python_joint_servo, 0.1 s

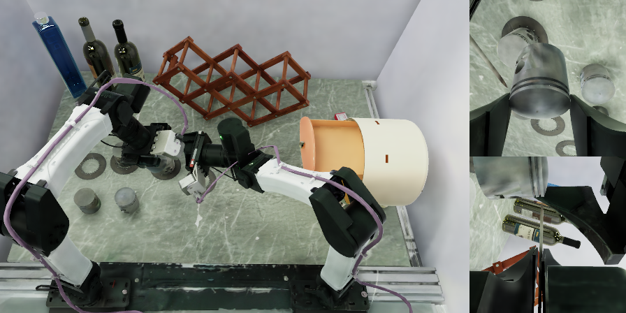R joints 42 102 61 21 -34 -108, 344 95 204, 22 94 -28, -6 30 95, 2. L joints -20 96 89 -71 17 81, 316 176 176, 8 -35 -93, -97 18 -15, 58. Camera -150 -23 944, 52 -3 -85, 0 -100 4
right.servo_j([0.740, 1.780, 1.068, 0.368, -0.586, -1.888])
right.gripper.move(0.002)
left.servo_j([-0.349, 1.675, 1.549, -1.248, 0.300, 1.412])
left.gripper.move(0.058)

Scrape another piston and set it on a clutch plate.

right.gripper.move(0.000)
left.servo_j([-0.346, 1.666, 1.545, -1.243, 0.298, 1.415])
left.gripper.move(0.017)
